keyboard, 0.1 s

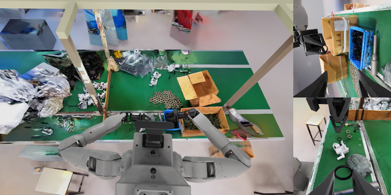R 197 1202 523, -92 40 -2, -2 0 100, 27. L 41 1214 505, 94 34 1, -34 94 0, 46. Camera 1422, 2 86 51, 100 -2 0

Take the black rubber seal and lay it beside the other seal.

R> a7 r6 s4 j4 x7 L> d9 r8 w1 l4
